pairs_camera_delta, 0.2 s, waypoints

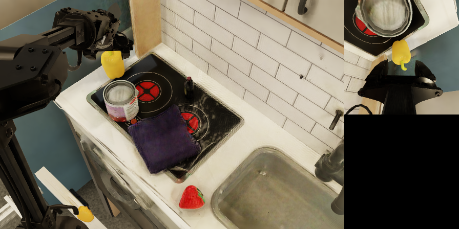R -125 -123 702, -4 9 100, -100 6 -5, 51. Camera 595, 0 -58 -82

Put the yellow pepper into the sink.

position x=-1 y=+5 z=+23 rotation rx=-0.8 ry=-0.1 rz=+0.2
